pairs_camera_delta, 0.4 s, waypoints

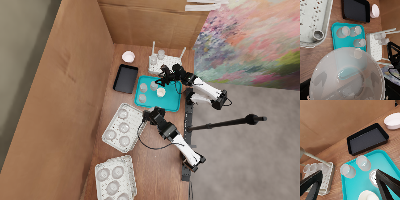R 60 -161 1116, -88 3 47, 33 -68 66, 82. L 33 81 984, -20 -38 91, 26 -91 -32, 71. Camera 1310, 0 -27 -96

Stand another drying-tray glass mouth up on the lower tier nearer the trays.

R: position x=-1 y=-50 z=+22 rotation rx=+3.2 ry=+5.6 rz=-2.4 grip=+1 | L: position x=-4 y=+10 z=-13 rotation rx=-4.2 ry=-9.8 rz=+0.6 grip=-18
